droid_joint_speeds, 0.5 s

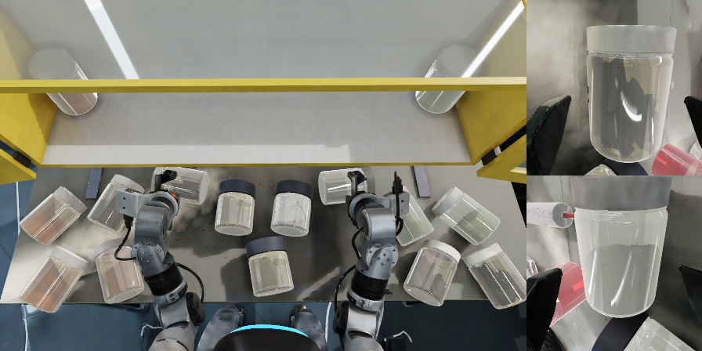R joints -40 -8 -19 -6 99 15 -88, 385 -172 81, 64 6 -77, -76 -12 -64, 82. L joints -39 8 31 -9 -92 27 89, 366 234 77, 64 11 -76, 77 -9 63, 82. Camera 90 7 805, 41 3 -91, 6 -100 0

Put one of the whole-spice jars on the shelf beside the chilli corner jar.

[-0.05, 0.00, 0.03, 0.33, -0.09, 0.00, 0.30, 0.00, -0.03, -0.03, -0.06, 0.28, 0.17, -0.08, -0.29, 0.00]
